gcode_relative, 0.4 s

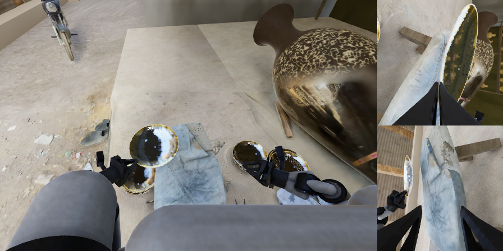R 387 -160 359, 57 73 -38, 9 -51 -85, 51. L 420 274 348, 76 -52 -40, 27 -31 91, 2. Base. Camera 62 61 929, 69 0 -72, 0 -100 0

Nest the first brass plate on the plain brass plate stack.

T1 G91 G1 X2.9 Y28.1 Z1.1 A2.2 B5.9 C-0.2 S52.5
T2 G91 G1 X-3.1 Y-45.9 Z0.0 A1.1 B0.9 C-6.2 S0.0
